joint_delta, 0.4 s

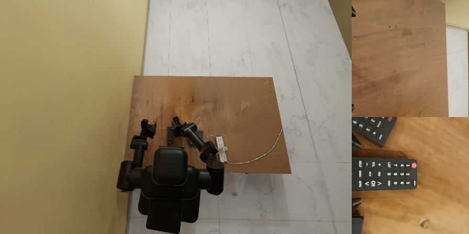R joints -22 -9 50 -64 -42 52 -18, 417 -36 19, 30 16 -94, 46 -89 0, 64. L joints 16 9 -3 -100 5 31 -4, 459 226 125, 81 -10 -58, -13 -99 0, 105. Camera 66 -30 1509, 30 1 -95, 2 -100 -1

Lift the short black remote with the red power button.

R480493538513455480486462
